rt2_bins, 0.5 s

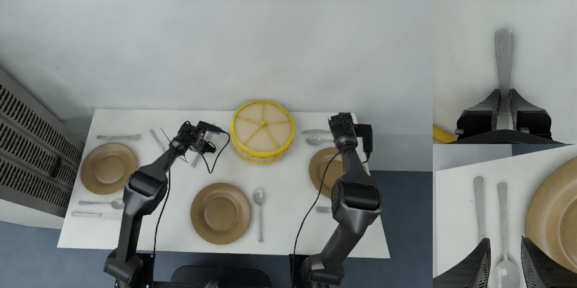R 459 -456 123, 25 -43 -87, -95 5 -30, 25. L 454 88 13, 17 -7 -98, 38 93 0, 14. Camera 12 -1 990, 43 2 -90, 1 -100 -2

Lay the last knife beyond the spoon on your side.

0 128 128 128 128 128 128 191 103 111 158 129 132 139 255
